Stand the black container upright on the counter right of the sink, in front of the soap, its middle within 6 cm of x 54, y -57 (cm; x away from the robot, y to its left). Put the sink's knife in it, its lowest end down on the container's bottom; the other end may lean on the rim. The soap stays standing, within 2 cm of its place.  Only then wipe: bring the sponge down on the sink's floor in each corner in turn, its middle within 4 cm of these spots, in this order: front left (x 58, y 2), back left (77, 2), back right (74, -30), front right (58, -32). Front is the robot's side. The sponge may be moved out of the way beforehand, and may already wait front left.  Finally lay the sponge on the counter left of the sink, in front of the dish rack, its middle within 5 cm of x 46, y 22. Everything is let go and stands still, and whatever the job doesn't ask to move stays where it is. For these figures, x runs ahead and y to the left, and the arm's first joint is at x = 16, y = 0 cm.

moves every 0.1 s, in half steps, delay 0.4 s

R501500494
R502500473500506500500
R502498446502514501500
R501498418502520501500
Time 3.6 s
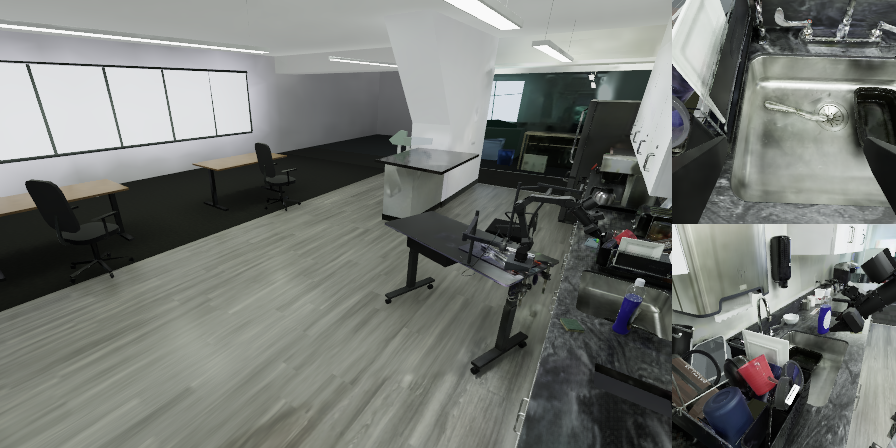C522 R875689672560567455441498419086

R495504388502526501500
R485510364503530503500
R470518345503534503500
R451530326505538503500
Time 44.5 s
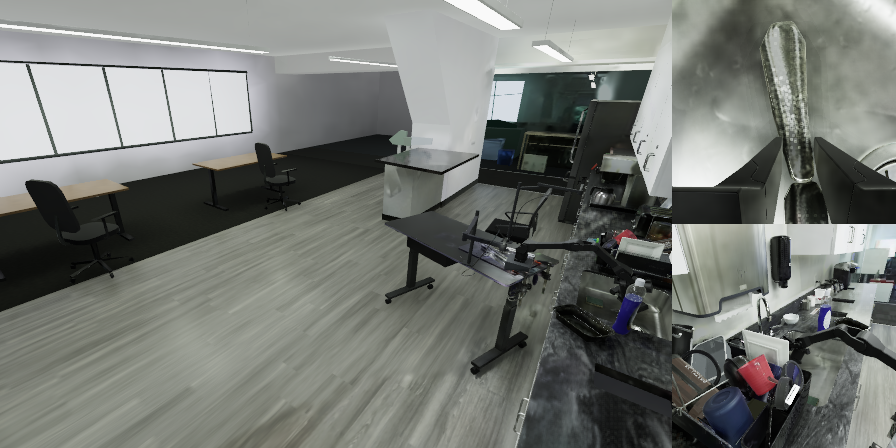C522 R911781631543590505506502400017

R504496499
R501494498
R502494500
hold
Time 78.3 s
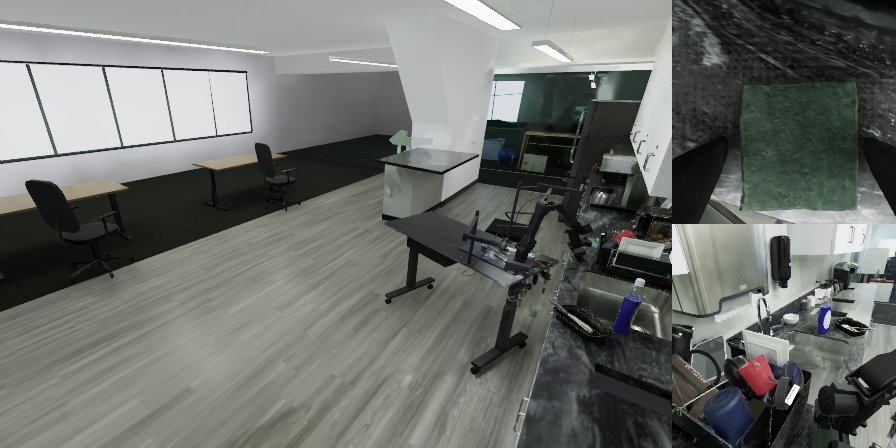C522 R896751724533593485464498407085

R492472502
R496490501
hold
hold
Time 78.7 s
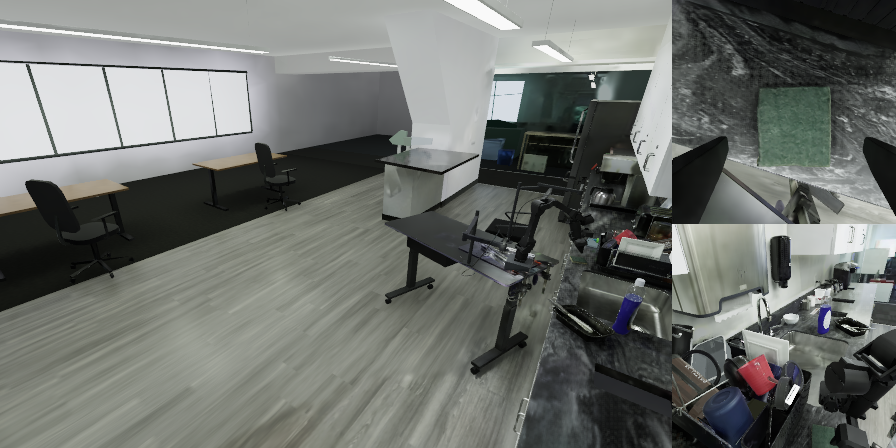C522 R894736725533593486465498406085

hold
hold
hold
hold
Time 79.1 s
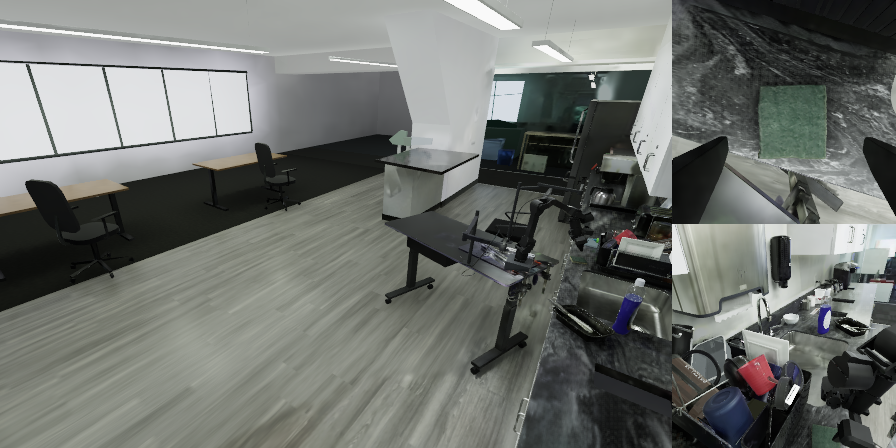C522 R893734725533593486465498407085

hold
hold
hold
hold
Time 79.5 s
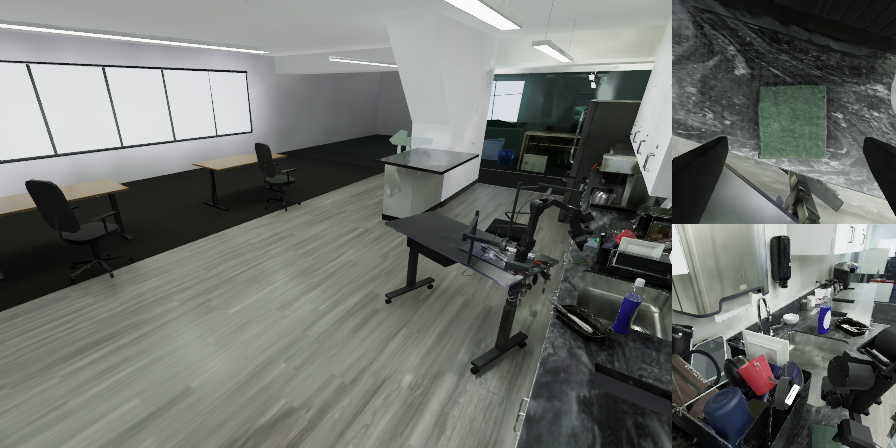C522 R893734725533593486464498407085

hold
hold
hold
hold
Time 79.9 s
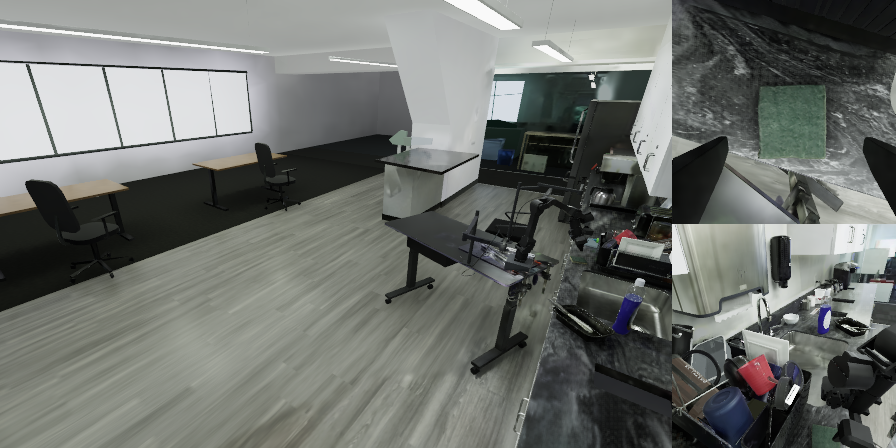C522 R893734725533593486464498407085

done
